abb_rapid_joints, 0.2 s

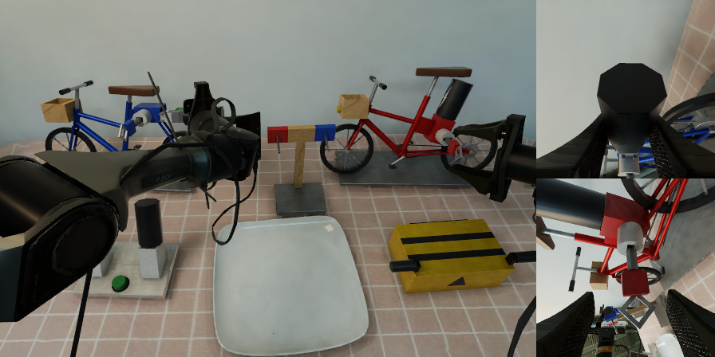R joints -27 119 -66 94 64 -36, 470 -314 138, 70 65 -30, -33 -8 -94, 65. L joints -31 126 -91 88 53 -16, 551 160 161, 86 42 -29, -34 3 -94, 36. Camera 15 16 541, 70 1 -72, 0 -100 -2
T_ROB_R: MoveAbsJ [-26.7,118.6,-65.5,93.8,63.8,-36.2], vmax, fine, tool0;
T_ROB_R: g_MoveTo 65.5;
T_ROB_L: MoveAbsJ [-30.9,125.8,-91.5,88.1,52.9,-16.4], vmax, fine, tool0;
T_ROB_L: g_MoveTo 35.9;

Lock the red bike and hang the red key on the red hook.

T_ROB_R: MoveAbsJ [-25.4,121.1,-68.5,94.6,62.6,-35.5], vmax, fine, tool0;
T_ROB_R: g_MoveTo 66.2;
T_ROB_L: MoveAbsJ [-30.3,127.0,-93.7,87.9,51.5,-15.1], vmax, fine, tool0;
T_ROB_L: g_MoveTo 0.0;
